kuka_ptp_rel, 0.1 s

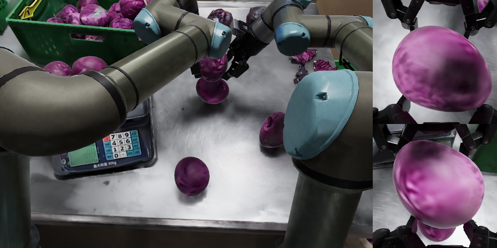R joints 88 -59 81 -110 -58 87, 679 -52 163, -1 53 -85, 100 1 0, 70. L joints 61 -60 77 -113 -98 -125, 670 39 178, 2 -17 -99, -99 -11 0, 81. Camera -6 15 859, 55 6 -83, 6 -100 -3

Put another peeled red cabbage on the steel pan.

R: PTP_REL {A1 0.46, A2 0.13, A3 -0.27, A4 -0.07, A5 0.05, A6 0.61}
R: GRIP(69.6)
L: PTP_REL {A1 0.44, A2 -0.30, A3 0.37, A4 -0.06, A5 -0.10, A6 0.39}
L: GRIP(80.1)
